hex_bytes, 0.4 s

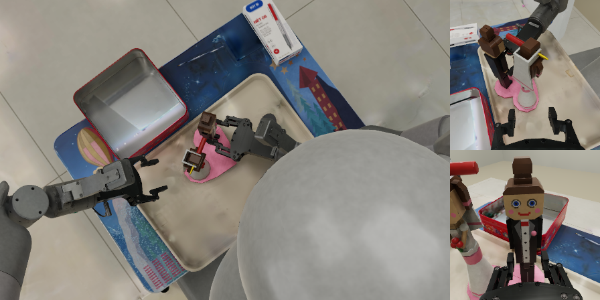R -15 1158 222, -92 23 32, 32 -1 95, 38. L -138 1086 122, 77 57 27, 33 0 -94, 48. Camera 1241, 0 99 16, 100 0 0

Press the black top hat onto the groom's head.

75E8C164878E5CD841736800800800800800800517
